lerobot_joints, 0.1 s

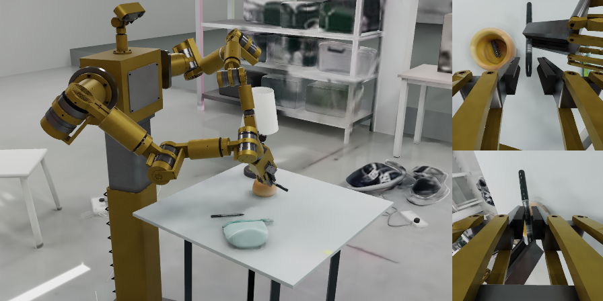R joints -43 96 103 -53 28 89 35, 535 47 90, 4 69 -72, -39 -66 -65, 10. L joints -29 94 42 -75 -122 53 -94, 485 53 119, 22 -11 -97, 24 -96 17, 27. Camera 984 -1677 862, -32 88 -34, 94 34 0
{"right_j1.pos": -43.0, "right_j2.pos": 95.7, "right_j3.pos": 102.9, "right_j4.pos": -53.4, "right_j5.pos": 28.0, "right_j6.pos": 88.7, "right_j7.pos": 35.2, "right_grip.pos": 11, "left_j1.pos": -28.7, "left_j2.pos": 94.4, "left_j3.pos": 42.5, "left_j4.pos": -75.2, "left_j5.pos": -121.6, "left_j6.pos": 53.2, "left_j7.pos": -93.6, "left_grip.pos": 30}

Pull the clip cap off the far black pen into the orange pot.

{"right_j1.pos": -43.0, "right_j2.pos": 95.7, "right_j3.pos": 102.9, "right_j4.pos": -53.4, "right_j5.pos": 28.0, "right_j6.pos": 88.7, "right_j7.pos": 35.2, "right_grip.pos": 0, "left_j1.pos": -27.8, "left_j2.pos": 94.5, "left_j3.pos": 42.9, "left_j4.pos": -75.1, "left_j5.pos": -121.1, "left_j6.pos": 52.4, "left_j7.pos": -93.2, "left_grip.pos": 31}
